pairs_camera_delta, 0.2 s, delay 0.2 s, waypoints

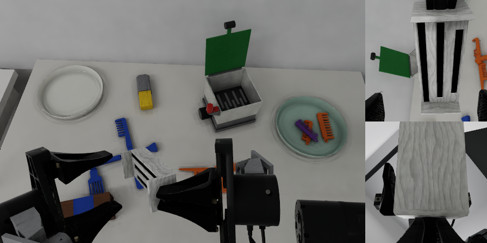R -16 93 350, -98 3 17, 8 96 28, 13. L -103 82 379, 71 -27 65, 8 95 31, 73. Camera 688, 0 -51 -86

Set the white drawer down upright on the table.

R: position x=-1 y=-4 z=+2 rotation rx=+0.3 ry=+0.0 rz=+0.3 grip=-13 | L: position x=+0 y=+4 z=+7 rotation rx=-0.2 ry=+0.0 rz=+0.1 grip=+1
